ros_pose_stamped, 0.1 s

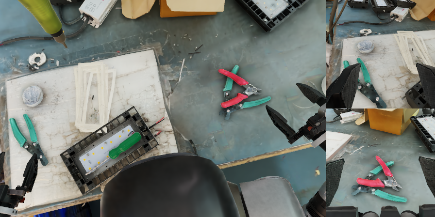R 164 -278 145, 89 37 -27, 37 -93 -5, 82. L 172 289 129, 90 -27 -33, -26 -96 8, 65. Camera 93 0 663, 20 -5 -98, -23 -97 0
right_pose: {position: {x: 0.1636, y: -0.2776, z: 0.1445}, orientation: {x: -0.787, y: -0.133, z: -0.588, w: 0.133}}
right_gripper: {position: 0.0822}
left_pose: {position: {x: 0.1716, y: 0.2886, z: 0.1289}, orientation: {x: 0.812, y: -0.087, z: 0.567, w: 0.107}}
left_gripper: {position: 0.0650}

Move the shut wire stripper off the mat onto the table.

left_pose: {position: {x: 0.1839, y: 0.2969, z: 0.1144}, orientation: {x: 0.856, y: -0.031, z: 0.513, w: 0.059}}
left_gripper: {position: 0.0641}
